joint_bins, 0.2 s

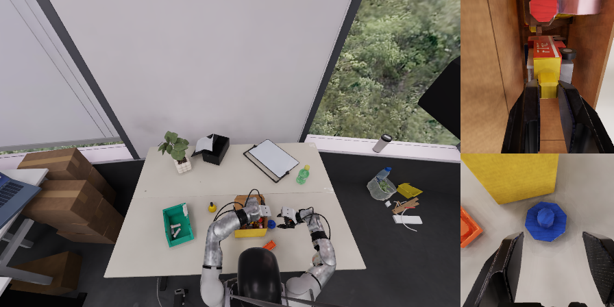R joints -57 -58 47 37 32 2 77, 332 -158 59, 11 70 -71, 99 -17 -1, 49. L joints -116 20 -94 28 -42 63 -69, 309 -3 122, 0 1 -100, -100 -7 0, 15. Camera -57 70 1039, 65 3 -76, 3 -100 -1

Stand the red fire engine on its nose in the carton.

128 127 128 128 128 128 128 149 132 125 129 130 128 128 133 0
